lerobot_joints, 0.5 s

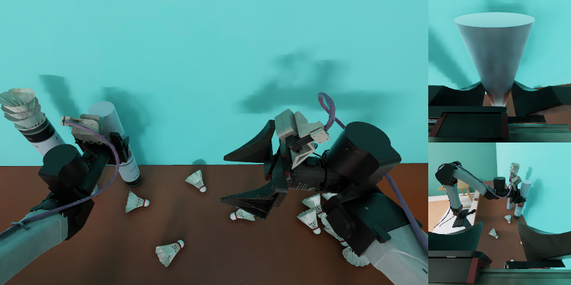R joints 15 90 77 12 -67 0, 355 -49 362, 13 99 0, 99 -13 -1, 87. L joints -7 108 67 40 0 0, 566 245 226, 99 -12 -2, -12 -99 0, 56. Camera 150 0 703, 64 -5 -77, -3 -100 4
{"right_j1.pos": 15.5, "right_j2.pos": 90.1, "right_j3.pos": 77.4, "right_j4.pos": 12.4, "right_j5.pos": -66.9, "right_j6.pos": 0.2, "right_grip.pos": 99, "left_j1.pos": -6.7, "left_j2.pos": 108.0, "left_j3.pos": 67.3, "left_j4.pos": 39.7, "left_j5.pos": 0.5, "left_j6.pos": 0.2, "left_grip.pos": 65}

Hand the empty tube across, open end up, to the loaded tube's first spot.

{"right_j1.pos": 17.8, "right_j2.pos": 86.2, "right_j3.pos": 64.2, "right_j4.pos": 34.8, "right_j5.pos": -54.7, "right_j6.pos": 21.2, "right_grip.pos": 100, "left_j1.pos": -6.7, "left_j2.pos": 101.0, "left_j3.pos": 75.9, "left_j4.pos": 23.3, "left_j5.pos": 0.5, "left_j6.pos": 0.1, "left_grip.pos": 50}
